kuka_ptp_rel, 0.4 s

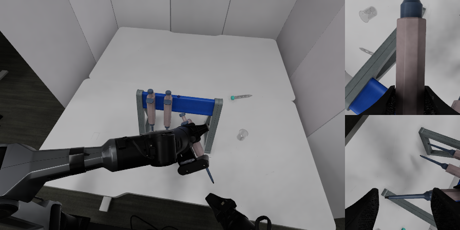R joints 107 45 -23 -56 64 -7, 104 -124 213, 58 52 -63, 39 50 77, 55. L joints -64 96 -78 40 45 71, 292 -41 236, 61 -27 -75, -25 83 -50, 26. Camera 24 -25 710, 57 9 -82, 15 -99 0

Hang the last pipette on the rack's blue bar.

R: GRIP(55.1)
L: PTP_REL {A1 -4.16, A2 5.68, A3 -1.57, A4 26.12, A5 7.45, A6 1.81}
L: GRIP(0.0)
